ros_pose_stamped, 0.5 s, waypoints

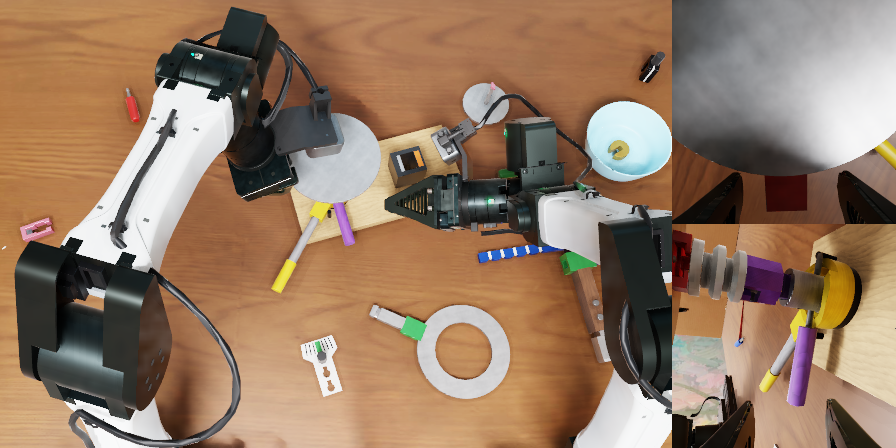R 349 -42 80, 7 94 -33, 27 -34 -90, 31. L 368 113 139, 5 -23 -97, -96 -29 2, 44. Camera 35 35 898, 33 1 -94, 1 -100 0
right_pose: {position: {x: 0.3494, y: -0.0415, z: 0.0797}, orientation: {x: -0.810, y: -0.090, z: -0.107, w: 0.569}}
right_gripper: {position: 0.0309}
left_pose: {position: {x: 0.3676, y: 0.1132, z: 0.1394}, orientation: {x: 0.799, y: -0.591, z: 0.087, w: 0.077}}
left_gripper: {position: 0.0441}

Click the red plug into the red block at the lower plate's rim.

right_pose: {position: {x: 0.3494, y: -0.0415, z: 0.0798}, orientation: {x: -0.810, y: -0.090, z: -0.107, w: 0.569}}
right_gripper: {position: 0.0296}
left_pose: {position: {x: 0.4176, y: 0.1596, z: 0.1710}, orientation: {x: 0.880, y: -0.444, z: 0.168, w: 0.023}}
left_gripper: {position: 0.0444}
